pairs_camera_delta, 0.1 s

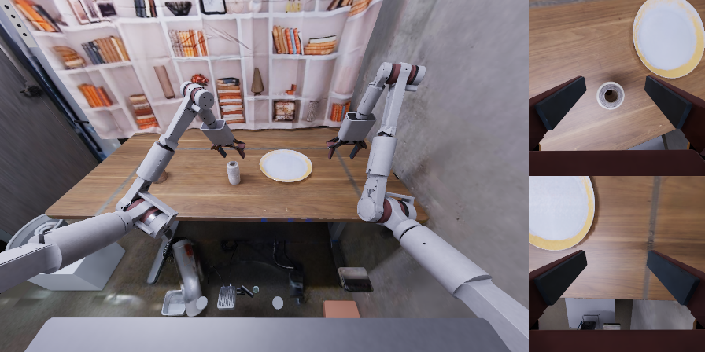R 298 -72 708, -1 60 80, 100 0 1, 78. L -125 -82 755, 24 46 85, 95 7 -31, 78. Base. Head 0 42. Camera 568, 0 -75 -66

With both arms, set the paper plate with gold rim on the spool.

R: position x=+0 y=+0 z=+0 rotation rx=+0.0 ry=-0.1 rz=+0.0 | L: position x=+12 y=-1 z=+32 rotation rx=-4.7 ry=+5.3 rz=-4.3 | base forward=+0 left=+0 turn_left=+0.0 | head pan=+0.0 tilt=-0.1
